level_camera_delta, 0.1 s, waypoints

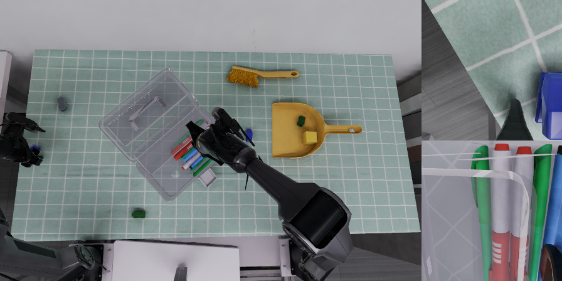R 24 814 162, -13 98 12, 66 18 -73, 11. L -480 856 135, 1 100 -1, 90 -2 -44, 46. Camera 868, 6 98 21, 100 -6 0

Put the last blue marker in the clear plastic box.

R500499500500500500512 L500500500500500500456
